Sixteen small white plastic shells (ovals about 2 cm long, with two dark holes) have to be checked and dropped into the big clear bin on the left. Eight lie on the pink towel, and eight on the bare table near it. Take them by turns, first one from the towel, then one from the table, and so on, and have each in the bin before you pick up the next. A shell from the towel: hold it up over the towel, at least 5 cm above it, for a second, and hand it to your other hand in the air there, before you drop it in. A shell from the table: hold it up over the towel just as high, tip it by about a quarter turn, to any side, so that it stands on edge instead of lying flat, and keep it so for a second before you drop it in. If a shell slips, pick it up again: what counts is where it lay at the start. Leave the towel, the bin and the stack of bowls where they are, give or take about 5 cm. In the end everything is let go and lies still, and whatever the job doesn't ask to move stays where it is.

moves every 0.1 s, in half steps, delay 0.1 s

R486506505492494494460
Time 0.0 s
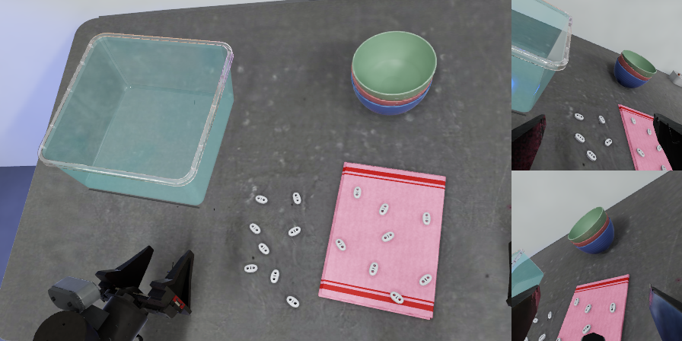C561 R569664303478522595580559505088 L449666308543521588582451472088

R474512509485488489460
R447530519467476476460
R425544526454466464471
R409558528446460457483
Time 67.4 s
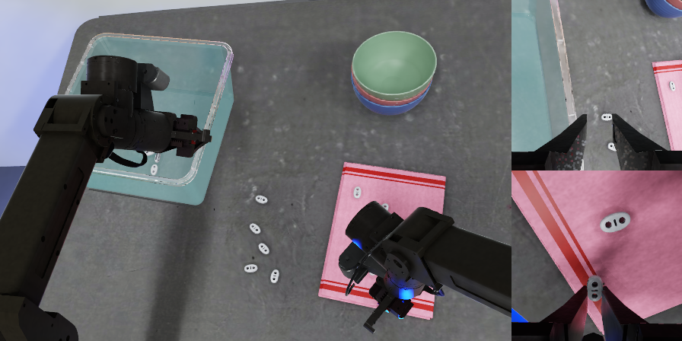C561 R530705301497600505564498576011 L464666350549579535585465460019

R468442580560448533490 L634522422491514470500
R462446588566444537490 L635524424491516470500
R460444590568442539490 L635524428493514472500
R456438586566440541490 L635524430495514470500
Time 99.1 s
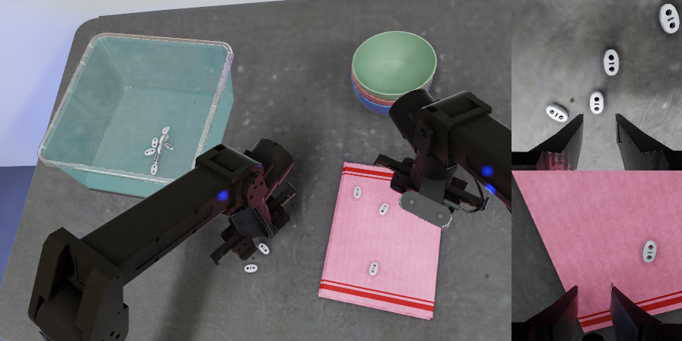C561 R543700335500600500415500553025 L477705323501600499575500566025

R506502494 L494498500
R506502494 L492498500
R506502494 L492498500
R506502494 L492498498
R504502494 L492498498
R504500496 L492500498
R504500496 L492500498
R504500496 L492498498
R502500498 L494498500
R504500498 L494498500
R504500496 L494498500
R504500498 L492500498
R504500498 L492500498
L492500500
L494500500
L494500500
L492500500
L494498500
L494498500
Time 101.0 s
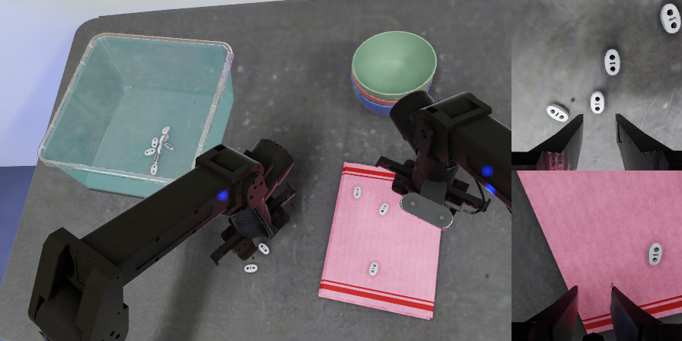C561 R544700335501600499415501553026 L477704322501600499575500566025

L494500500
L494500500
L494500500
L492512500
L492524500502502504500
L494534502
L496536504
L498528504
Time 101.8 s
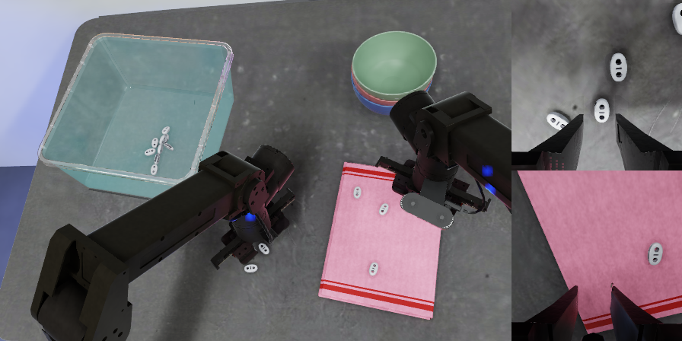C561 R544700335501600499415501553026 L476710322500600499575501566025

L498518504
L496508504502500500475
L496504502500500500475
L496500502500500502488
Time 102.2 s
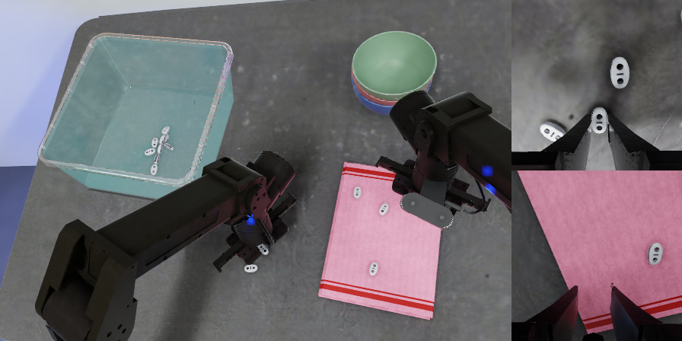C561 R544700335501600499415501553026 L476712322500600499575500566011

L496500502500502502489
L502484502504502498489
L506468504506500494489
L539444510525500473490
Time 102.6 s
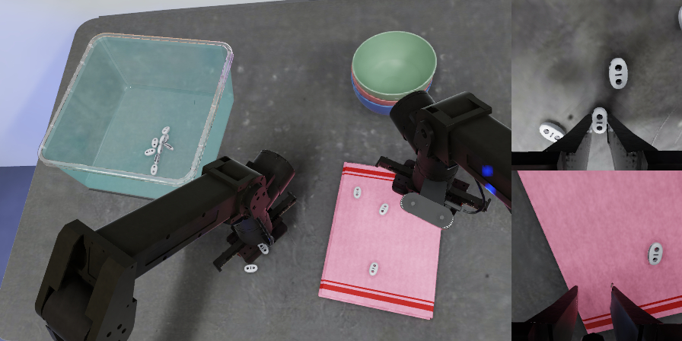C561 R544700335501600499415501553026 L476710323501600501575498566011

L569432517542500452490
L593428522553500435490
L599432527559500431490
L599432527559502431490
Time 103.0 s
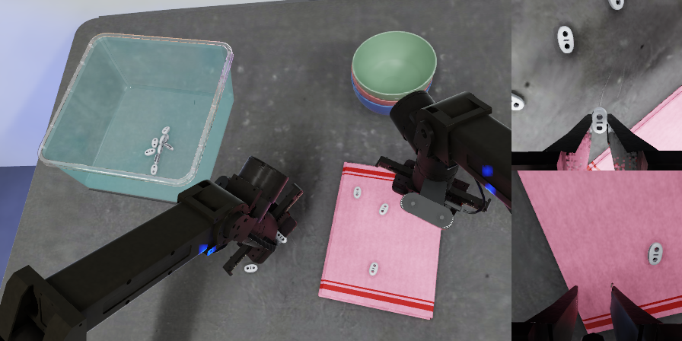C561 R544700335501600499415501553026 L489699324533590528568456559011

L599426529561502431490
L594422530559500433490
L588420530557498433490
L579418528555498437490
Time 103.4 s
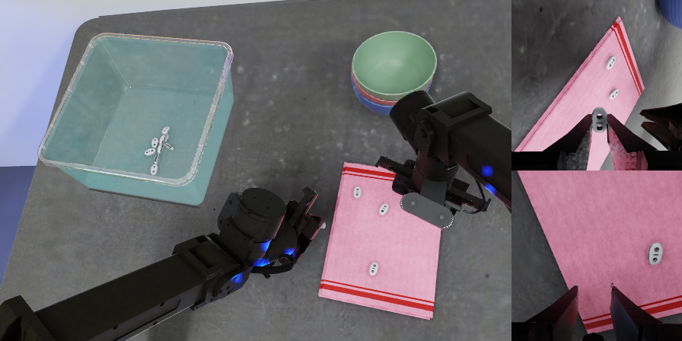C561 R544700335501600499415501553026 L508689328566552555539414534011

L575418526553498439490
L563424521546498448490
L549432516540498454490
L530448509528498467490
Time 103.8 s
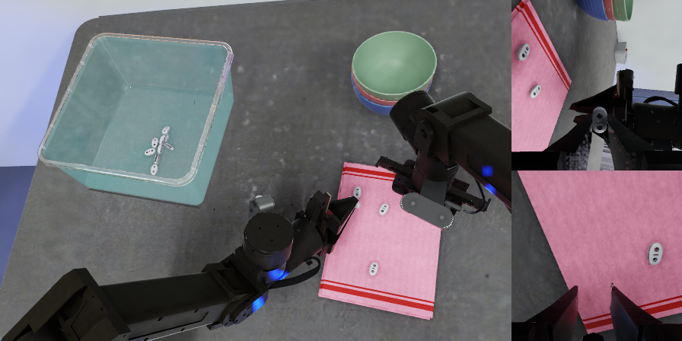C561 R544700335501600499415501553026 L518680331575520563515402513011

L518462503521500477490
L506474502513500487490
L502482502508500494490
L500488500
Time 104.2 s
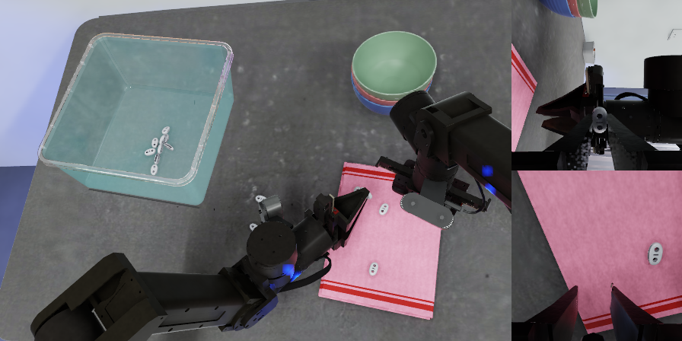C561 R544700335501600499415501553026 L521677331576508565506400506011

L500492500
L500492500
L500492500
L500492500
L500490500
L500494500
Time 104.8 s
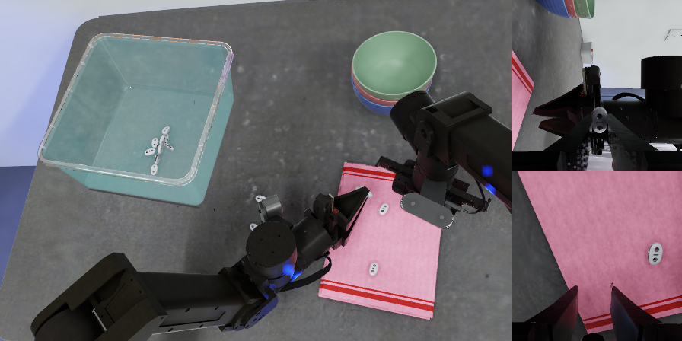C561 R544700335501600499415501553026 L521676331576507565505400505011

hold
L500496500
hold
hold
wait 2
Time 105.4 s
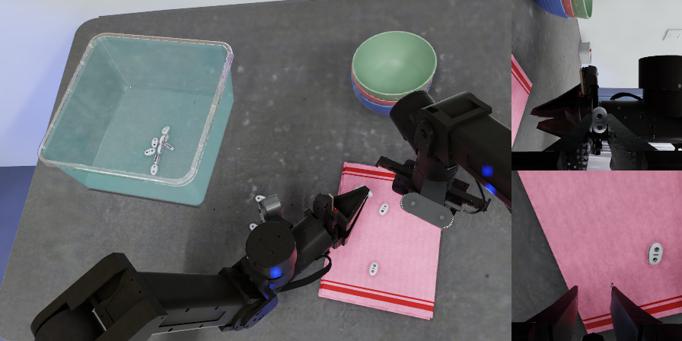C561 R544700335501600499415501553026 L521676331576507565505400504011

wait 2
L488496507498502508490
L477492515499502514490
R482502503 L445484533498502532490
R466502510 L422484546494504546490
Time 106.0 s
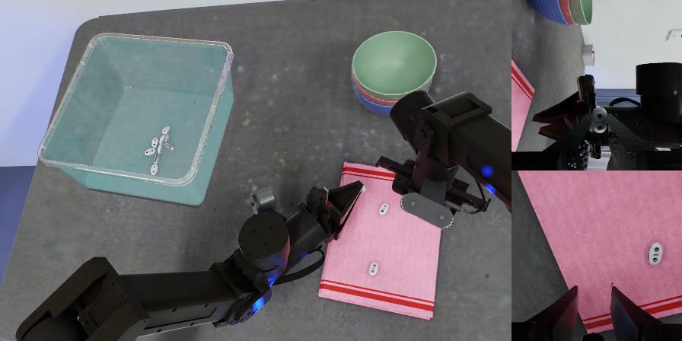C561 R544700335501600500415501553026 L516674334575513565513401504011

R439506515 L401482557495504558490
R425510518 L392490555493506562490
R438512511 L384492554491508564490
R462512504 L380488554491510564490
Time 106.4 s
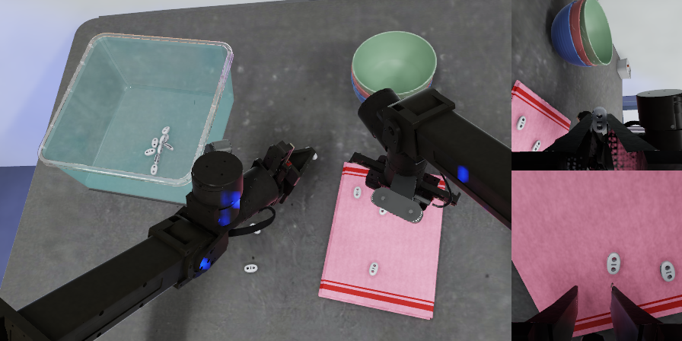C561 R531702339501600500415501552026 L492666350564542564551414506011

R486506503 L376488552493512564490
R494504500 L372490552493514562490
L368504554489518561490
L366512554489520557490
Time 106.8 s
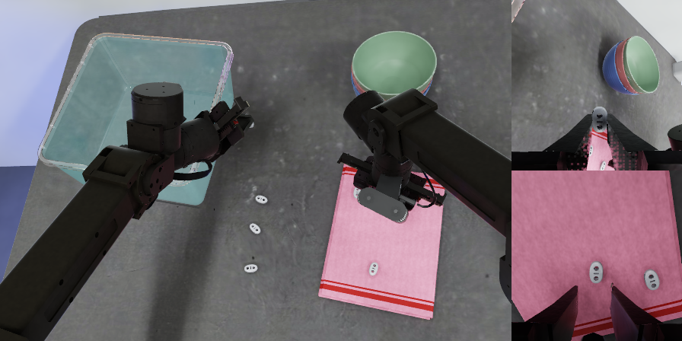C561 R530702339501600500415501553026 L467662363548565558579439504011

L370532554489522555490
L375546556489524555490
L383568558487526555490
L387582557486526553490
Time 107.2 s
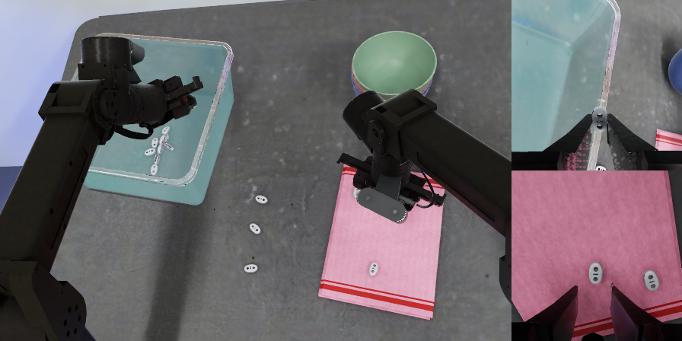C561 R529702339501600500415501553026 L446669375533580550593464496011

L398602555484526551490
L408612552484526549490
L432618545486524541490
L450616540488520533490
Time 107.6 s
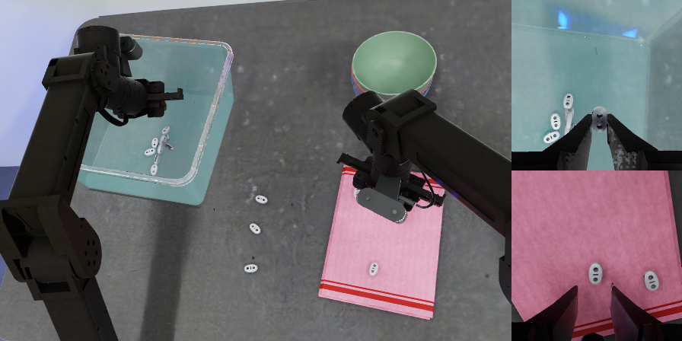C561 R529703339501600500415501553026 L429689386514591539598492483011

L475586529493512518490
L491556520498506508490
L499522512502502502514
L500510506500500502514
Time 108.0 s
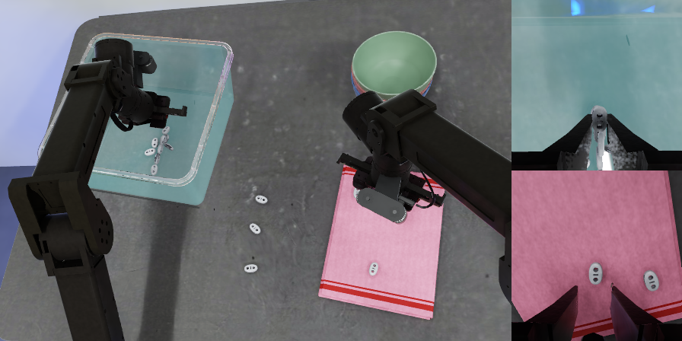C561 R529703339501600500415501553026 L426701390508593537597500477018

L500506500498498500511
L502506498
L504506498
L502506498
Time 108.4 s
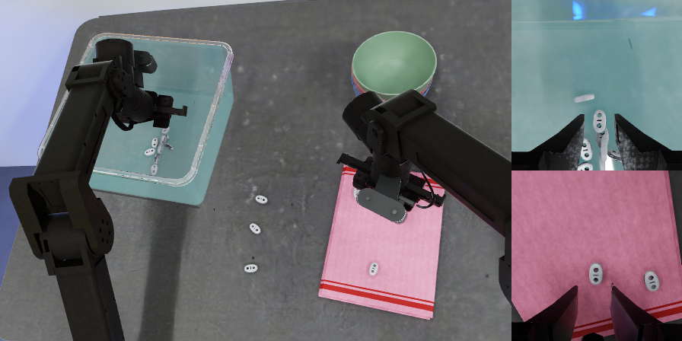C561 R529703339501600500415501553026 L426701390508593537597501477023

L502506498
L504506496
L504508496
L502508496
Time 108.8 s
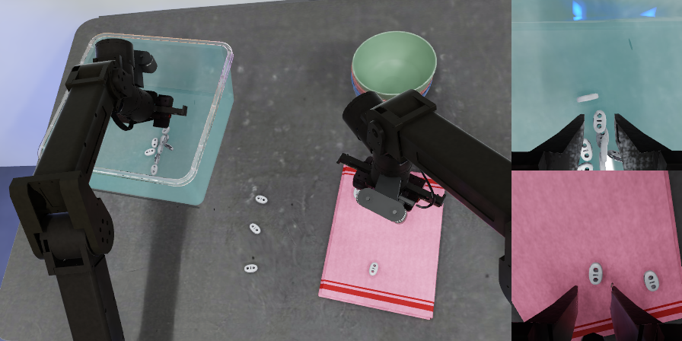C561 R529703339501600500415501553026 L426701390508593537597501477023

L502506498
L502504498
L502504498
L502504498
L502506498
L504506498
L504506498
L504504498
L502504498
L502504498
L504506496
L502506496
L502506496
L502504498
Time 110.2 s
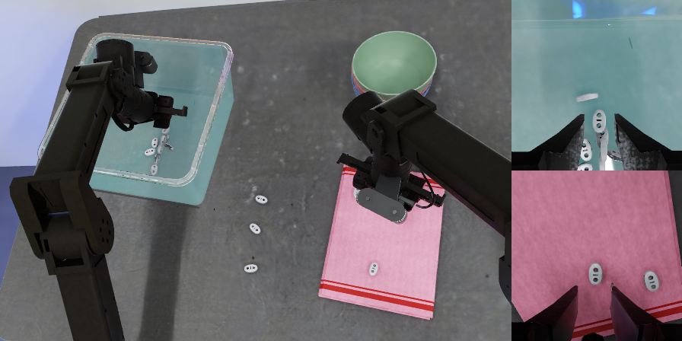C561 R529703339501600500415501553026 L426701390508593536597501477023

L502504498
L502504498
L502504498
R500510502 L504486492498500498495
R500522502 L503470486498500498495
R500532500 L516430465500502492500
R498534502 L532394450501504486500
R498524504 L557380435505506476500
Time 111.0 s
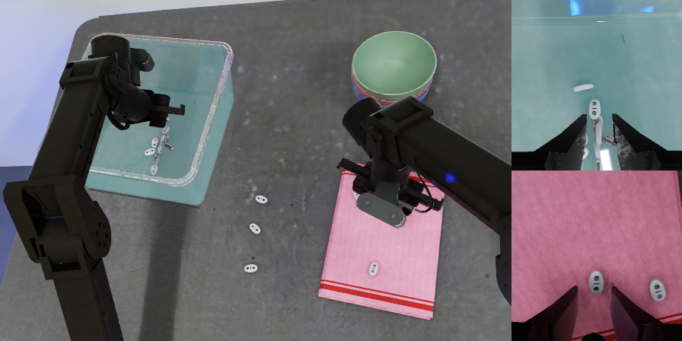C561 R529709339501600499415502553026 L429688384513592537597496475019

R500516504 L575390426505508472500
R500506502500500502474 L592406418504510468500
R500502500500500502474 L598414413504510468500
R502502498498500500487 L606434411504510466500
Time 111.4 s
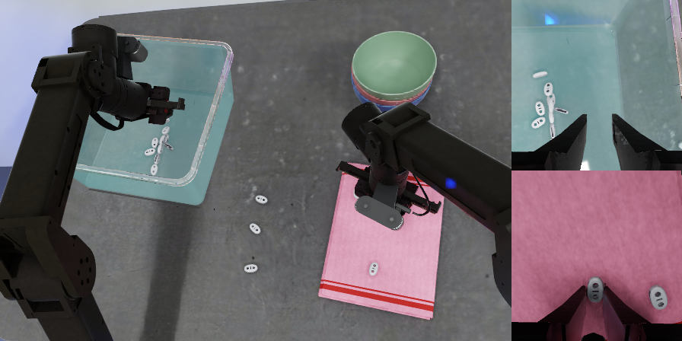C561 R529710339500600500415500553011 L442672371530587539593482469019

R504502498498500500489 L612450409504510466500
R502482496498506504489 L620474410500512468500
R498464494500510508489 L624490414499514470500
R485446485504534532490 L624508418495514472500
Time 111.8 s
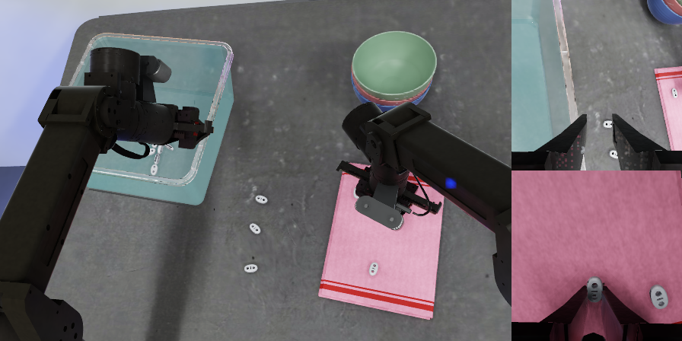C561 R529708339499600500417499556011 L464667353549580536585465461019

R471438477509556556490 L622516420493514472500
R463440476511572572490 L624520422493514472500
R457440480514576577490 L624520422493516472500
R455438482516576577490 L623518426495514472500
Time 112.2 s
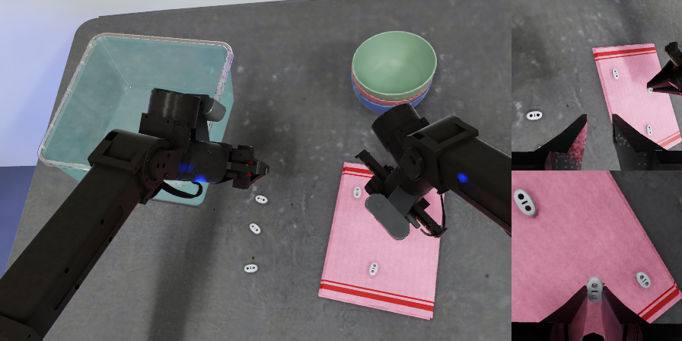C561 R525697331462591516457468584011 L490673335565572523573449454019

R455432486518576577490 L621518430495512474500
R460434494517566569490 L608520449497508478500
R464438496515556563490 L593520468499506482500
R476450501510538548490 L562520489499502488500
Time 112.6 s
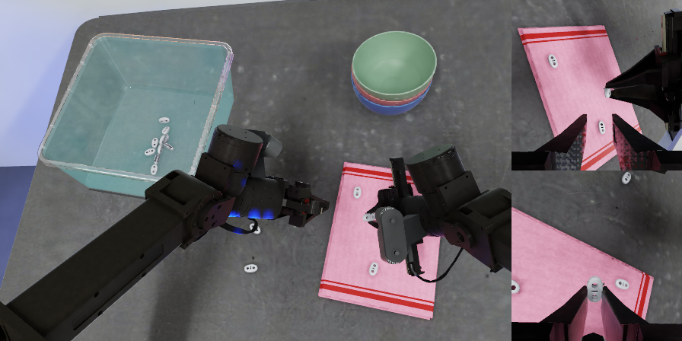C561 R519689327442570541506454588011 L509679325575564516563440451019

R484460507508526534490 L538514500500498494500
R490472510507514518490 L516504505
R494480510506508508490 L508500502
R498484508506504504490
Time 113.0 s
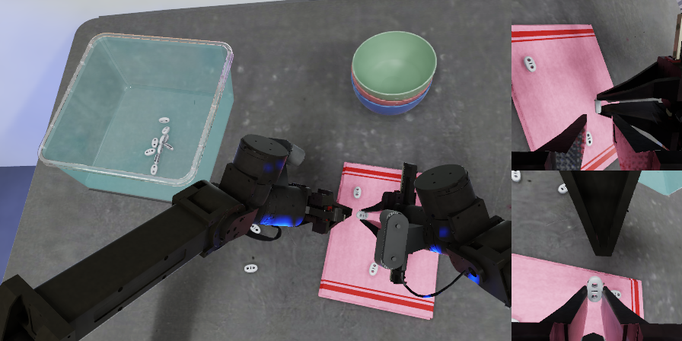C561 R518687327440564547518454587011 L512680325576563517562439451019

R498486508506502504490
R498486508506502504490
R496486508506500504490
R498486506
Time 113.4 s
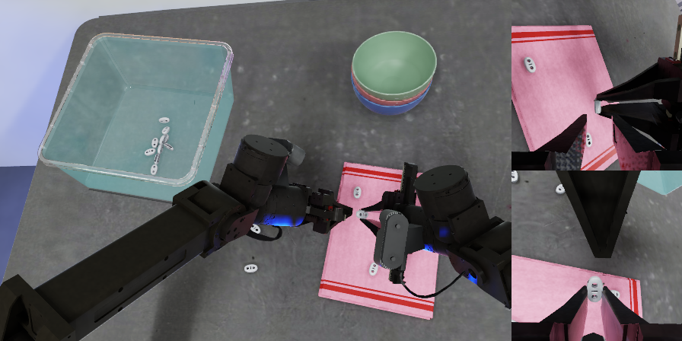C561 R518687327440564547518453587011 L513680325576563517562439451019

R496486506
R496486506
R496486506
R496486506
R496486506
R498488504
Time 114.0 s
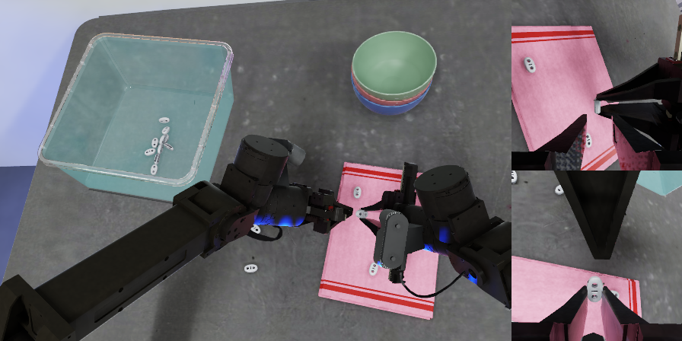C561 R518686327439563548519453586011 L513680325576563517562439451019

R498492502
R498496502
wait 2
L506506502
L514514503
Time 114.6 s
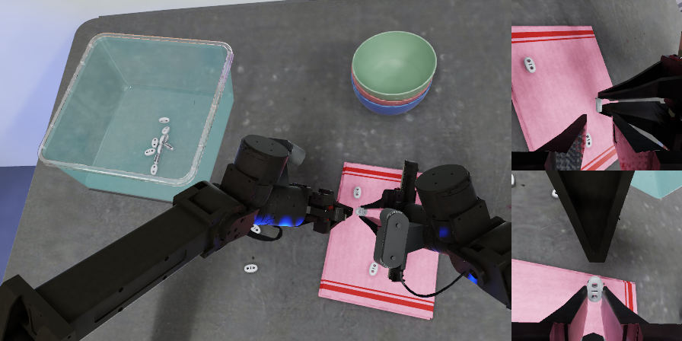C561 R518685328439562549519452586011 L513680326576563518562439451019

L518520503
L520520505
L516514505
L510510506
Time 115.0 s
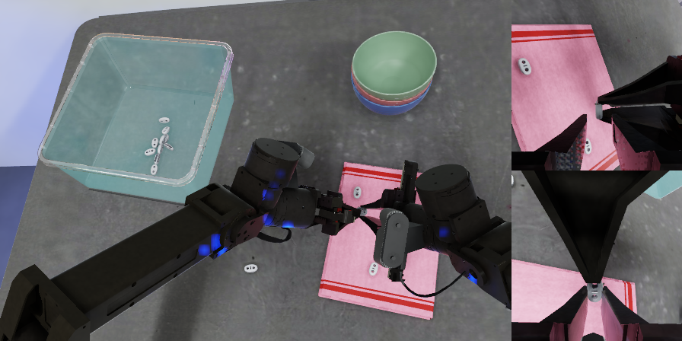C561 R518685328439562549519452585011 L516684326576563517562439451019

L506502504502500498480
L504502502500500498480
L502502500500500500493
L502500500500500500495
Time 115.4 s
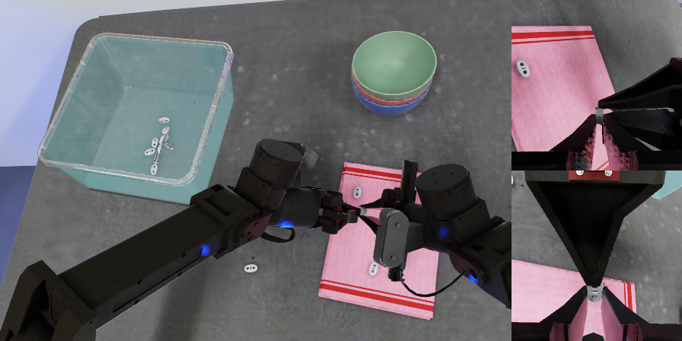C561 R518685328439562549519452585011 L517684326576563518562439451005

L502500500500500500495
L502502500500500500495
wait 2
R500500500500500500515
R500500500500500500515
R500500500500500500513
hold
